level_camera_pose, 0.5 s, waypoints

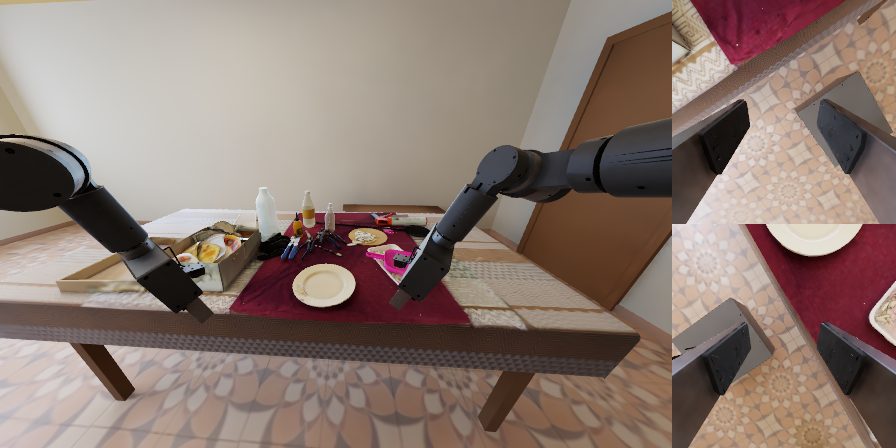R 149 312 333, -28 94 19, 56 0 83, 57. L -289 310 293, 15 97 21, 82 0 -57, 57. Base. Head 0 23. Camera 470, 0 39 92, 100 0 0
R537578333472594519556500583057 L428578323515597521582500443057 B500500500 E500500

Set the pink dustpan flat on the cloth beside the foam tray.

R537578333472594519556500583056 B522489502
